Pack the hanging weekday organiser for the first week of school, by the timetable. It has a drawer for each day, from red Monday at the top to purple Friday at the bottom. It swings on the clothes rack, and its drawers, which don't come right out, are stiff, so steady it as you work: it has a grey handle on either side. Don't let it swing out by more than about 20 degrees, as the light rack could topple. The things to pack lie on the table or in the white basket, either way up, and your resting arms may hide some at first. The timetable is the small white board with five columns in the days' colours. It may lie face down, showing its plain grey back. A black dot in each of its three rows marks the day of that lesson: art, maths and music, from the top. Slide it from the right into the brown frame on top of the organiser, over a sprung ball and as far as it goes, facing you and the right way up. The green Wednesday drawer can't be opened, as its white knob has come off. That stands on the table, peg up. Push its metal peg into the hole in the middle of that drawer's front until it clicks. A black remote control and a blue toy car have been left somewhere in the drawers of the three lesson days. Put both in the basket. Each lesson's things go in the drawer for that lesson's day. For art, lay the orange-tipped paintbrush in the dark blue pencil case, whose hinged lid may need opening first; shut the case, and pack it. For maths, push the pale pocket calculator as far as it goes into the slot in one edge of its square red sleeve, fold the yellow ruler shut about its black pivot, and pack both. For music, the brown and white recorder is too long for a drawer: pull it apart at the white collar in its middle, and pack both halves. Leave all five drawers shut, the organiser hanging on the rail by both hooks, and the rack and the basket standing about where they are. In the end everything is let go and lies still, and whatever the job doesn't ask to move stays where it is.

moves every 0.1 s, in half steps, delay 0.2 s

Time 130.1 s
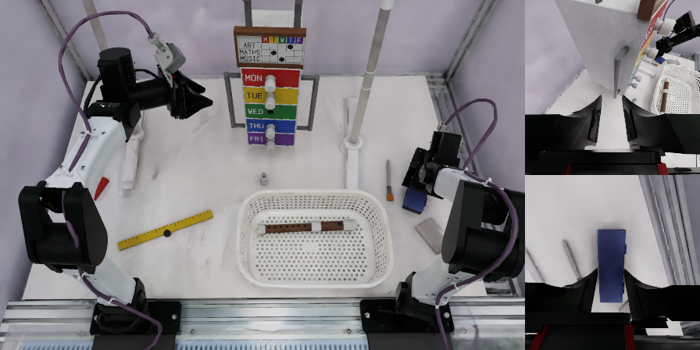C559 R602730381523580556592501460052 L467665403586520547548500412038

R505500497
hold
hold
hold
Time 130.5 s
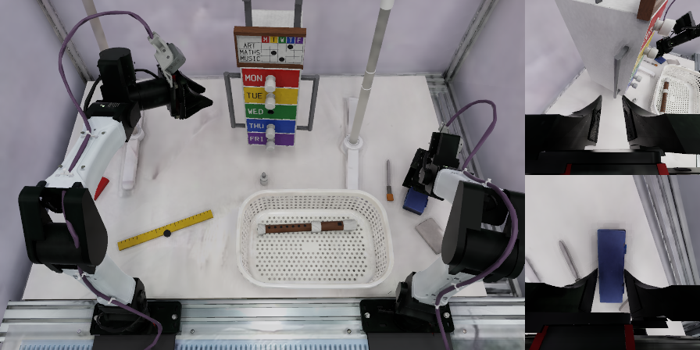C559 R603730380526580555590500457052 L467665403586520547548500412038

hold
R501500502502498499514
R501500502502498499506
R501500502500498500506
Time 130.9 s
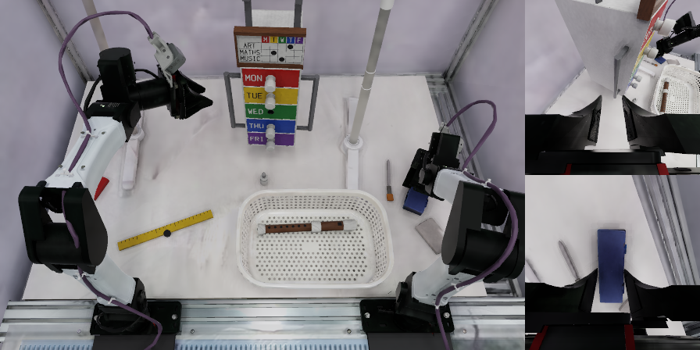C559 R603730380526580555590500456052 L467665403586520547548500412038

R501494506
R502492511
R501492509
R501492509
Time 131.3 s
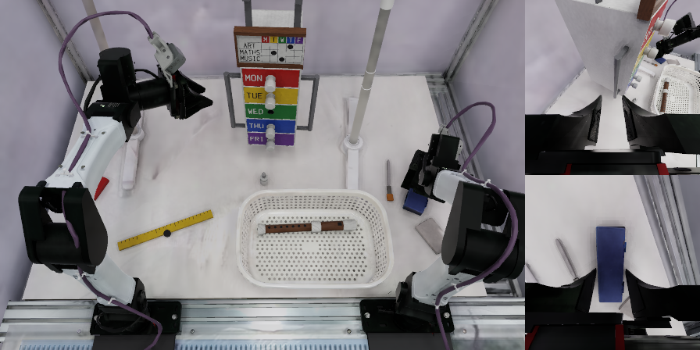C559 R603731379527580554590500456058 L467665403586520547548500412038

R501490509
R501488509
R501488509
R500490507
R498492504
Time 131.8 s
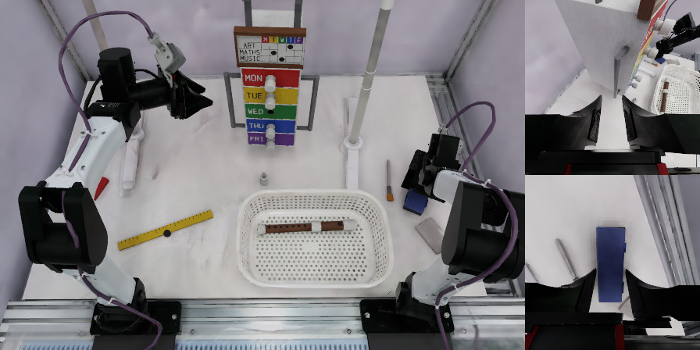C559 R603731379527580554590499457058 L467665403586520547548500412038

R498494504
R498494504
R498494504
R498496501
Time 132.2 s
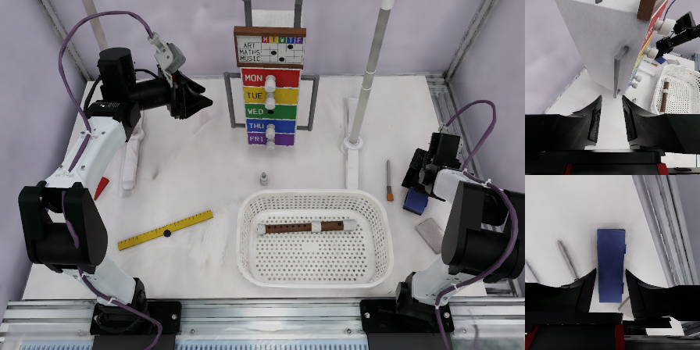C559 R603730380527580554590499457058 L467665403586520547548500412038

hold
hold
hold
hold
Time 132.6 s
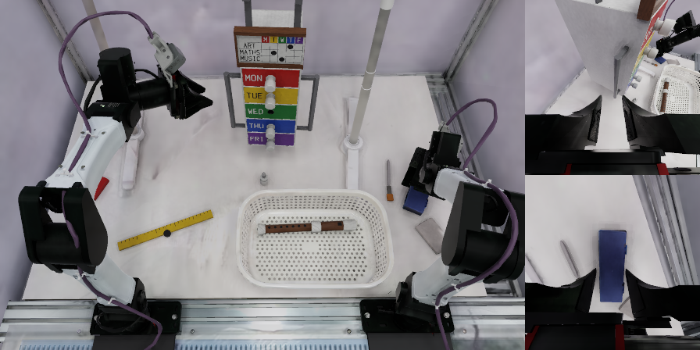C559 R603729380526580555591500458058 L467665403586520547548500412038

R502502499500502500460
R502502499500502500460
R502502499500502500460
R500502500500502500460
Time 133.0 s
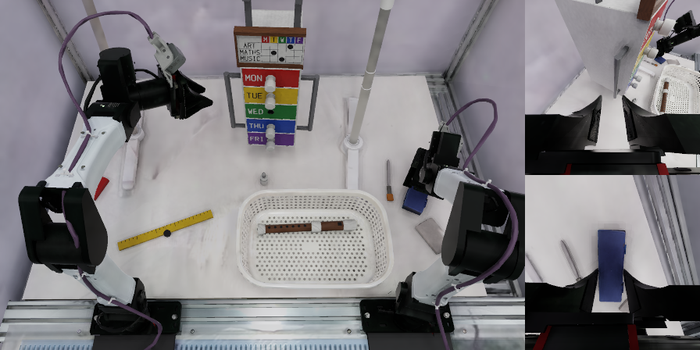C559 R603729380526580555591500458050 L467665403586520547548500412038

R500502500500502500460
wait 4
R496500500506500510490
R489498502510500522490
R489496502516498530490
R488494503518498534490
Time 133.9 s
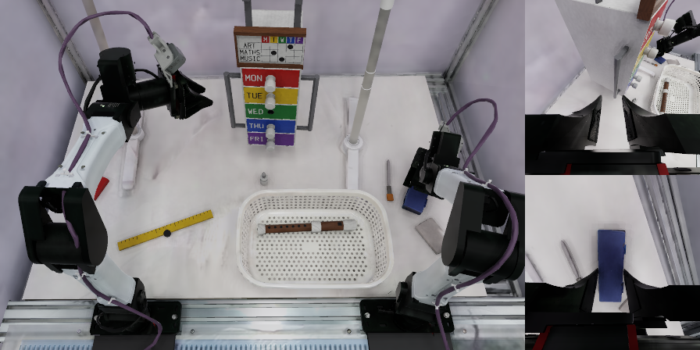C559 R603729380525580555591501458050 L467665403586520547548500412038

R484494500519496535490
R481496500520494537490
R478496499519494540490
R478496499519494540490
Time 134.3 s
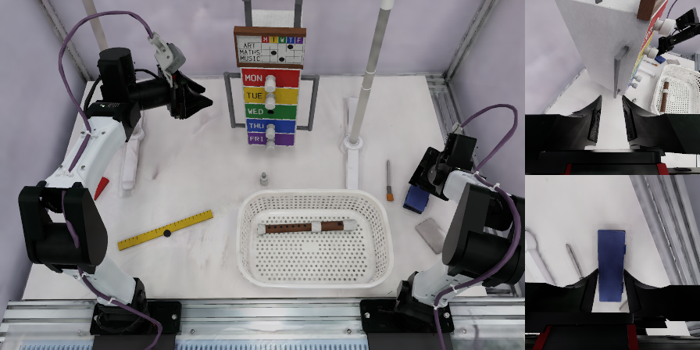C559 R604728380517579559589514456050 L467665403586520547548500412038

R477496500521494539490
R476498498521492539490
R476500498520492542490
R476500498520492542490
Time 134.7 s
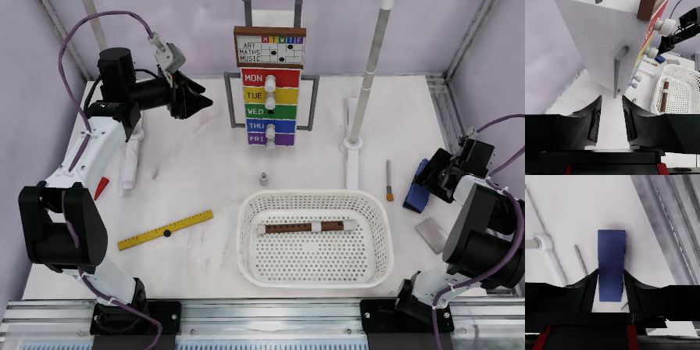C559 R605727380504575566584533457050 L467665403586520547548500412038

R476502498520492542490
R474508495518490543490
R475510494518490543490
R475508494518490543490
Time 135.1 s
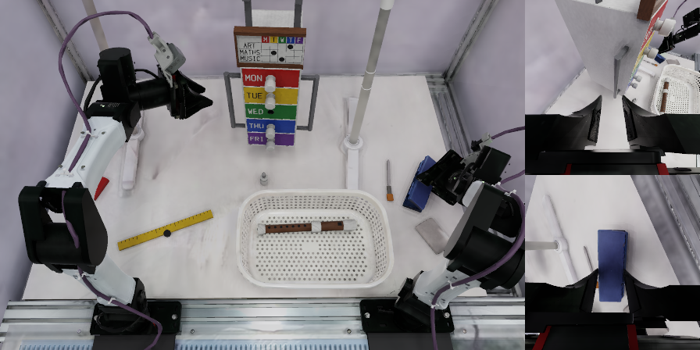C559 R606725381494568573578549461050 L467665403586520547548500412038

R475506494517490541490
R475504494518490538490
R475502494518490538490
R476504491517490536490
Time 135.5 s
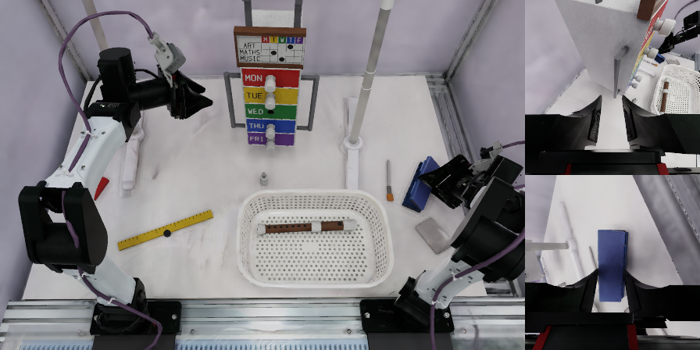C559 R606725380484561577569563464050 L467665403586520547548500412038

R475504489517490536490
R475504489516490535490
R475502489516490535490
R477502488516490535490
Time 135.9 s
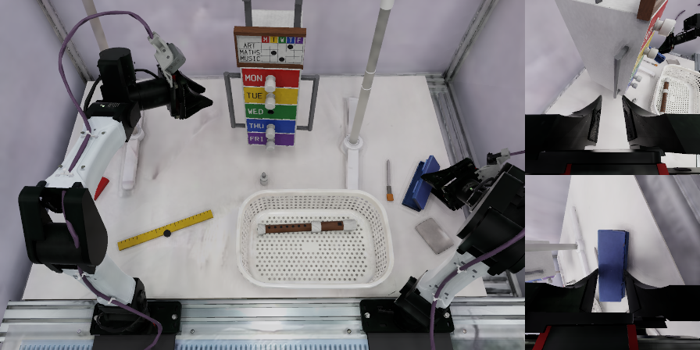C559 R607725381477553581560574469050 L467665403586520547548500412038

R477502488516492535490
R477502485515492533490
R478502487515492533490
R480502486515490533490
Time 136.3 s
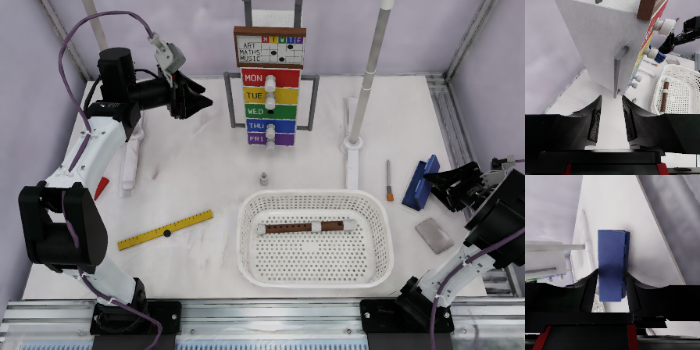C559 R608725381471545585551582474050 L467665403586520547548500412038

R480502486515490533490
R479502484515490533490
R477504485512492525490
R475504485508492518490
